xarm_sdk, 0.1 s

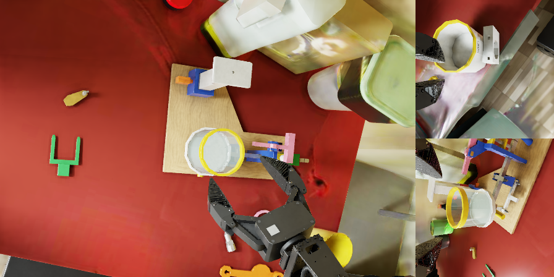R 426 28 194, 57 43 -70, -61 79 -1, 92. L 198 560 144, 21 14 -97, -58 81 -1, 26. Camera 366 336 868, 12 -35 -93, 28 -89 37
right.set_servo_cartesian([426.2, 28.4, 194.2, -179.4, 45.4, -142.2])
right.set_gripper_position(846)
left.set_servo_cartesian([197.7, 560.0, 143.6, -179.7, 14.8, -144.4])
left.set_gripper_position(240)

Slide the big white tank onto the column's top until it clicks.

right.set_servo_cartesian([426.2, 28.5, 194.2, -179.5, 45.5, -142.2])
right.set_gripper_position(850)
left.set_servo_cartesian([197.9, 561.8, 139.2, -179.8, 14.9, -144.2])
left.set_gripper_position(250)
